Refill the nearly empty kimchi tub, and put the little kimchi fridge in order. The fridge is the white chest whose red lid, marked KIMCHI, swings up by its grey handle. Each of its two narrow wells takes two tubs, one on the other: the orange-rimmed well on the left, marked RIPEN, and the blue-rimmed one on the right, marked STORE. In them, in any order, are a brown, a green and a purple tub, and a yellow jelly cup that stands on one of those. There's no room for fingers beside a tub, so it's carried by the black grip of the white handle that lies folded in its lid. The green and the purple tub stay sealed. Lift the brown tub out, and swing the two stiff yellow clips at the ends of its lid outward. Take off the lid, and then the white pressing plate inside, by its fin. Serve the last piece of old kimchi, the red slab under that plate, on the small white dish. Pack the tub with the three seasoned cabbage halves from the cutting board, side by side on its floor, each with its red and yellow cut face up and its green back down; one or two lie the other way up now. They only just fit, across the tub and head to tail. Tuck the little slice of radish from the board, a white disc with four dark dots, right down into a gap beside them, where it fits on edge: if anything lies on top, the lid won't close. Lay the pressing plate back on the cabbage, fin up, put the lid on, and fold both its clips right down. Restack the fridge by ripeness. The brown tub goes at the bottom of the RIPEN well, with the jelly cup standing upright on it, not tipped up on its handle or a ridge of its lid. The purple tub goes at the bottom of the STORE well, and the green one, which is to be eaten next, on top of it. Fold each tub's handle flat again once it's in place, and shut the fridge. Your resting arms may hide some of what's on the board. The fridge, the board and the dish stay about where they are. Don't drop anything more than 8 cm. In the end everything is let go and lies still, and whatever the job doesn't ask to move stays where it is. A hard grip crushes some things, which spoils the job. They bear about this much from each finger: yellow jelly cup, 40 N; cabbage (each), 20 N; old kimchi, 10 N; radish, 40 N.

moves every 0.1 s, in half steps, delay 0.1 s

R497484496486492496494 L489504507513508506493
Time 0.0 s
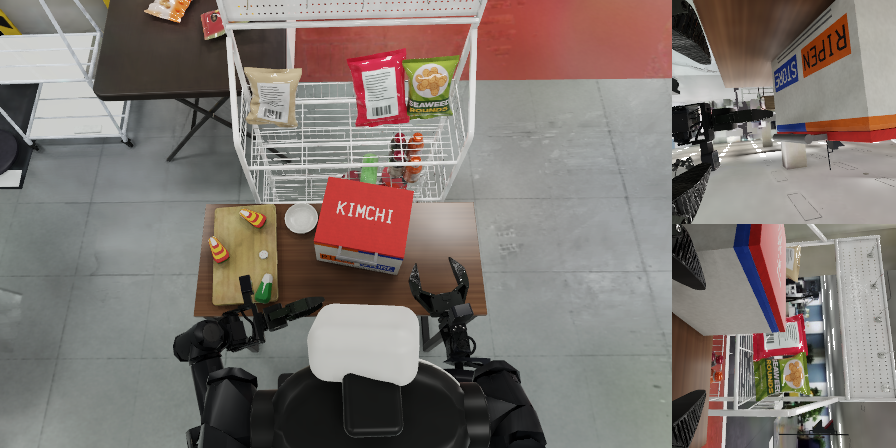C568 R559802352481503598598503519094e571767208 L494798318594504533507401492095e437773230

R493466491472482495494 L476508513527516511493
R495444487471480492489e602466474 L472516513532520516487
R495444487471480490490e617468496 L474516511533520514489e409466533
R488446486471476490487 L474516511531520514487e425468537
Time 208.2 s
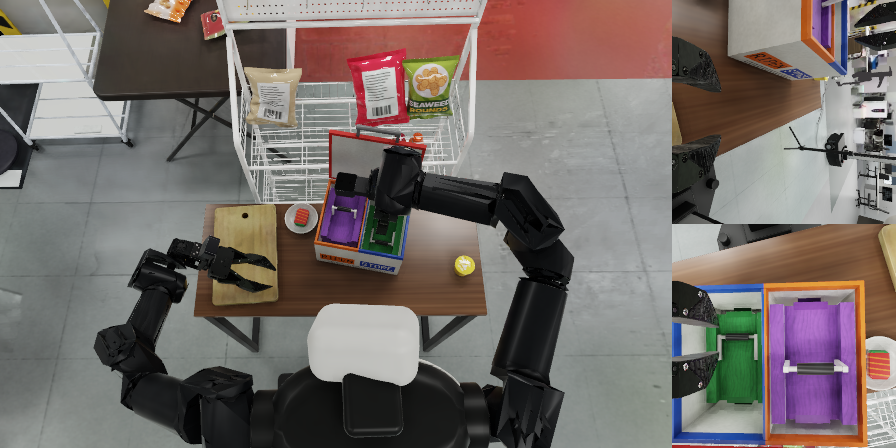C568 R525784362497600500519501598027e582689320 L455807334590541483481500402047e398744270

R514510502
R510510497500500496500
R509512493
R507510493
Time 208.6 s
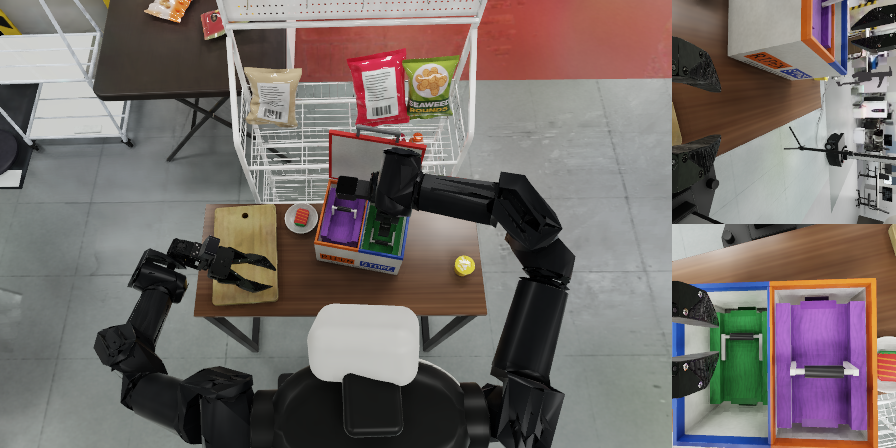C568 R527786362500600501519499598027e581687320 L455807334590541483481500402047e398744270

R505506495e494488499
R502504498e494486499
R505498507
hold
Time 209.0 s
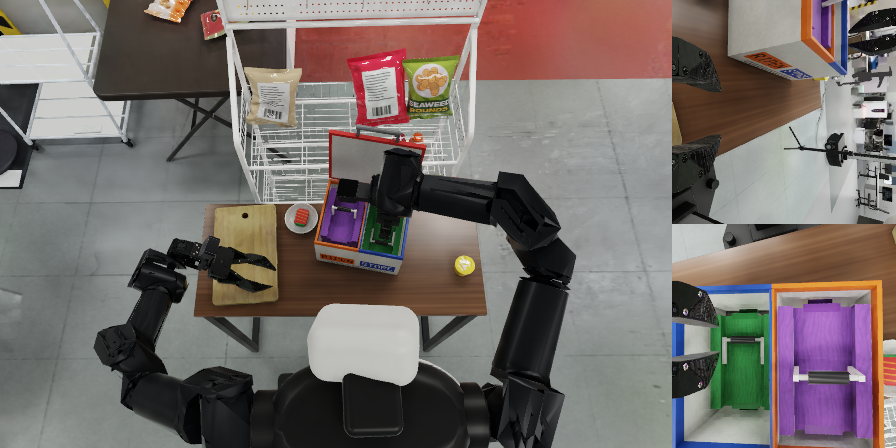C568 R528787360500600500519500598027e581686320 L455807334590541483481500402047e398744270

hold
hold
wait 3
R500530500
R498560500
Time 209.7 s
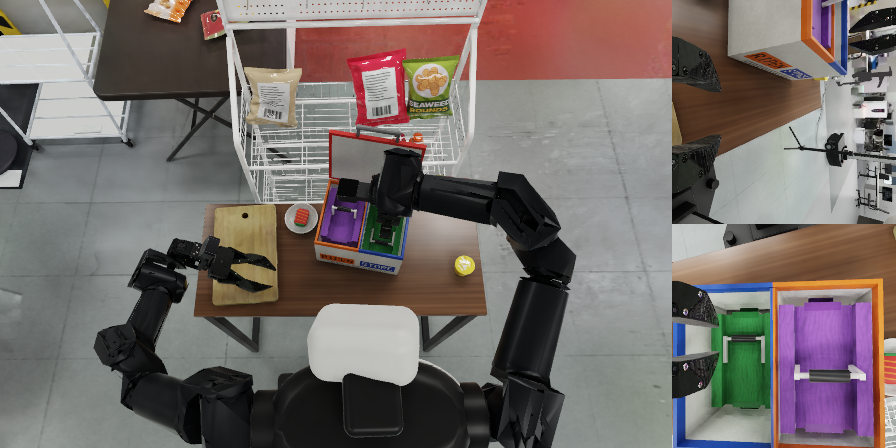C568 R528788361500600501519499598027e581687320 L455807334590541483481500402047e398744270

R501560494
R501556494
R500554498498500500500
R503552494
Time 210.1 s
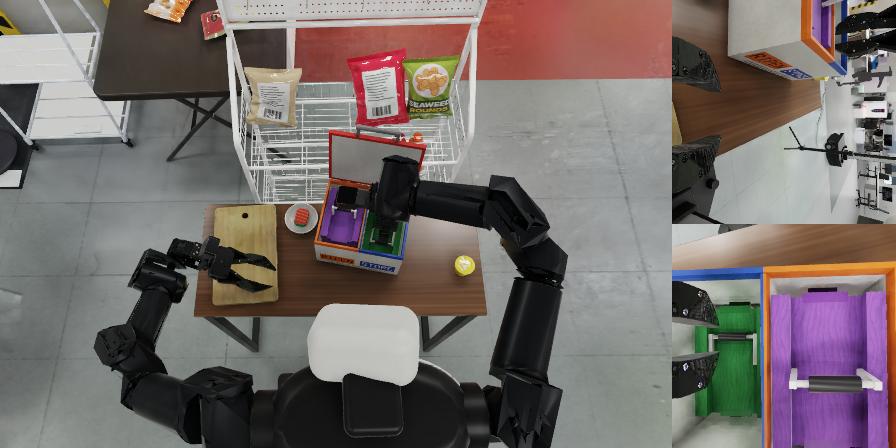C568 R527799361500600501519499598027e580693321 L455807334590541483481500402047e398744270

R502540496
R502532498
R500528498
R502524498
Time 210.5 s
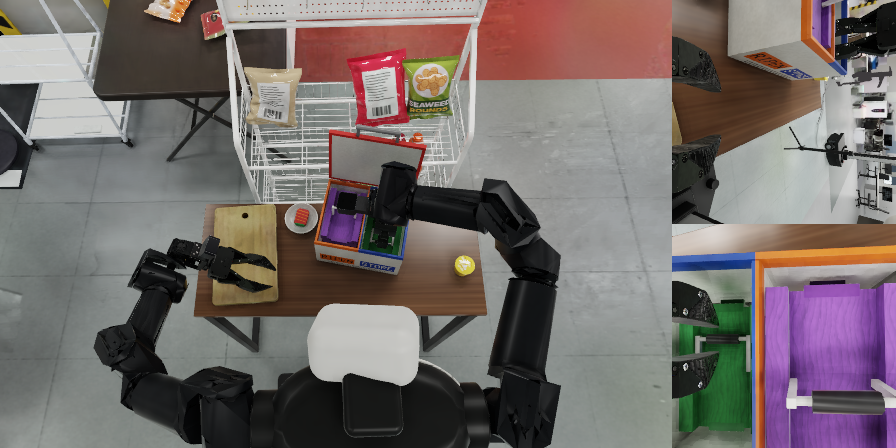C568 R527806361500600500519500598027e579698322 L455807334590541483481500402047e398744270

R502518498
R502516500
R500516500
R502518498
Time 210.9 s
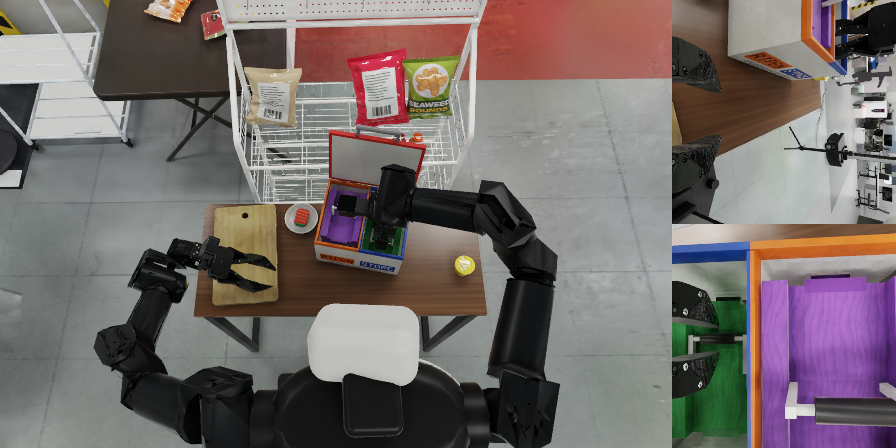C568 R527809361500600500519500598027e578700322 L455807334590541483481500402047e398744270

R502518498
R502512498500500498473
R500504498500500498473
R500502498498500500480
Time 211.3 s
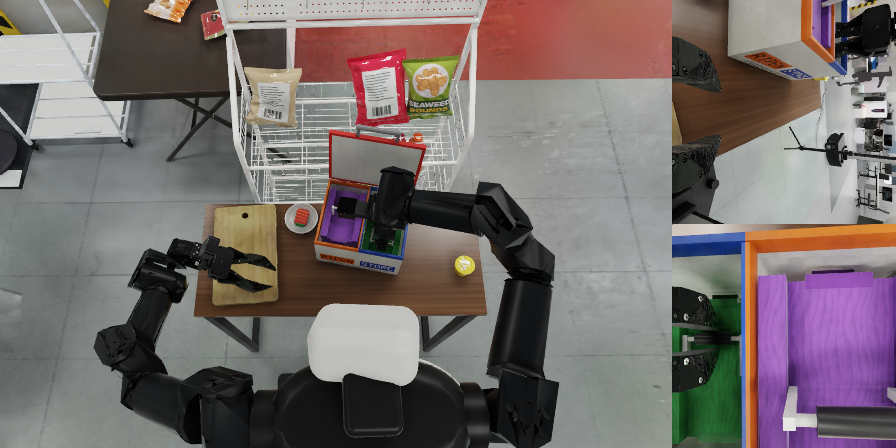C568 R528812361500600500519500598016e578701322 L455807334590541483481500402047e398744270

R502502500498500500489
R502502500500500500489
R500502500500500500489
hold
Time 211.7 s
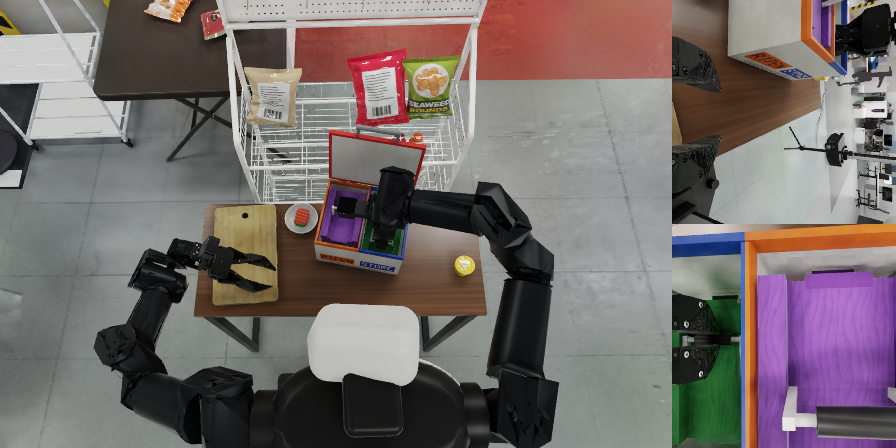C568 R528812361500600500519500598012e577701322 L455807334590541483481500402047e398744270

hold
hold
hold
R502484504
R503466510
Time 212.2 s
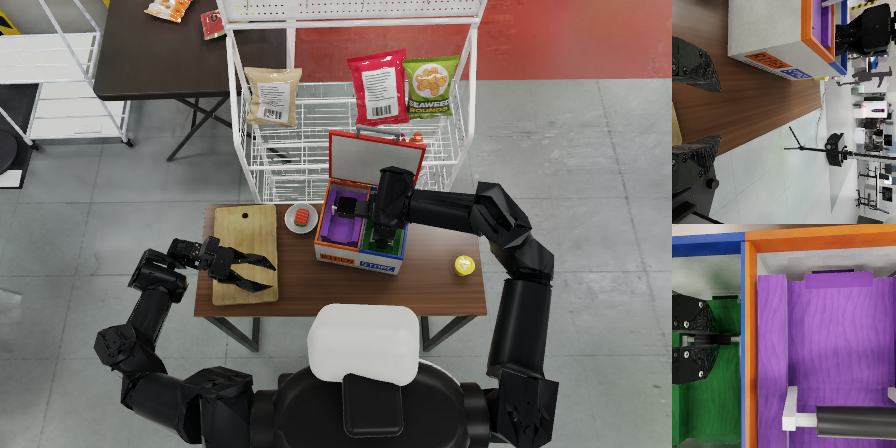C568 R528812361500600499519501598012e577701322 L455807334590541483481500402047e398744270

R505458523
R506462531
R509470539
R510474548
